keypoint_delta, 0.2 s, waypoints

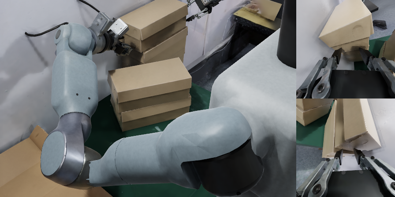R 120 683 1235, -81 58 -8, -53 -69 49, 35. L -68 680 1059, 43 50 75, 70 34 -63, 54. Camera 888, 0 66 75, 100 0 0

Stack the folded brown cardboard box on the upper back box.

R506499504497496500502502495 L497498494499497503505500498
